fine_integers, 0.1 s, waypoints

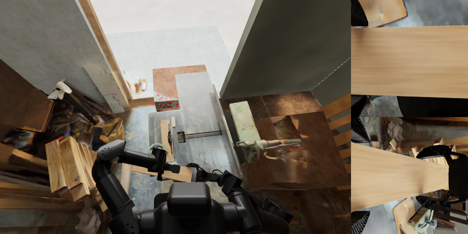R 239 -24 26, 24 81 -53, 96 -26 5, 105. L 285 131 14, 5 -1 -100, -96 27 -5, 105. Camera 65 43 1181, 49 -3 -87, -8 -100 -1
23886,-2440,2560,-18454,-14556,-10643,10520,28494,13075,1369,-18837,24765,-598,10520

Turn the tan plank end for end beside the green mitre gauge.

24144,-2554,1954,-18447,-14195,-10252,10520,28598,13149,948,-19001,24952,-42,10520
